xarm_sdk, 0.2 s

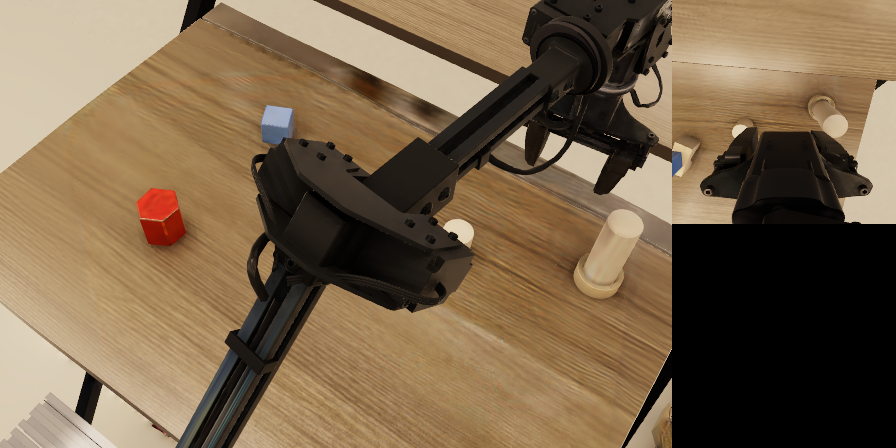R 449 -71 135, 1 1 -100, 9 -100 -1, 50. Camera 16 -145 599, 48 34 -81, 58 -81 0
arm.set_servo_cartesian([449.3, -70.6, 135.1, -179.7, -0.6, 5.2])
arm.set_gripper_position(828)

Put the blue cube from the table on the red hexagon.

arm.set_servo_cartesian([446.7, -43.2, 132.3, -179.7, -0.5, 7.2])
arm.set_gripper_position(850)
